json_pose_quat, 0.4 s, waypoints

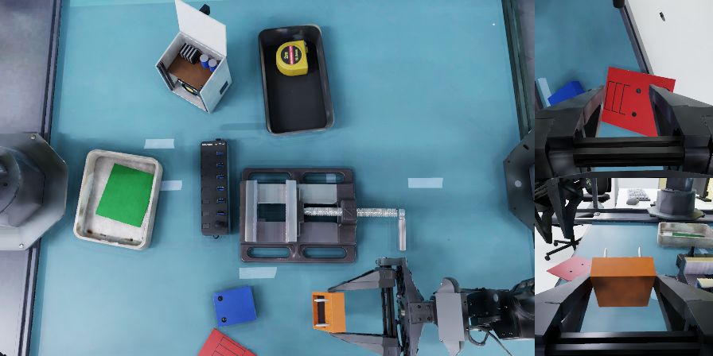R -196 -80 101, -1 100 -1, 100 1 1, 54. L -317 97 86, 16 -54 -83, -87 32 -37, 40. Camera -152 4 806, 22 3 -98, 0 -100 -3
{"right": {"position": [-0.196, -0.080, 0.101], "rotation": [0.496, -0.496, -0.509, -0.498], "gripper": 0.054}, "left": {"position": [-0.317, 0.097, 0.086], "rotation": [0.080, 0.509, -0.809, 0.282], "gripper": 0.040}}

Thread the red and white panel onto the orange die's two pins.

{"right": {"rotation": [0.497, -0.497, -0.509, -0.498], "gripper": 0.040}, "left": {"position": [-0.344, 0.121, 0.080], "rotation": [-0.064, 0.311, -0.794, 0.518]}}
